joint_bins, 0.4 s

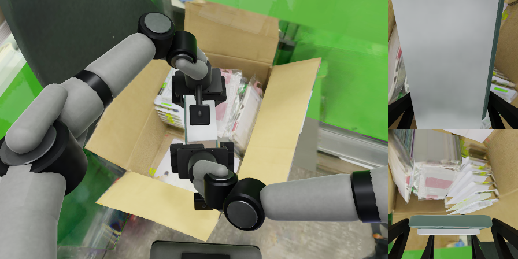R joints -81 32 -105 -122 -70 19 -63, 382 25 301, 67 5 -74, -8 100 0, 87. L joints -70 13 -65 -52 -26 -56 -72, 497 36 302, -7 -2 -100, -8 100 -1, 76. Camera 154 15 936, 39 4 -92, 5 -100 -3

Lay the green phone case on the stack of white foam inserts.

124 132 128 121 129 128 125 254 128 128 128 128 128 128 128 192
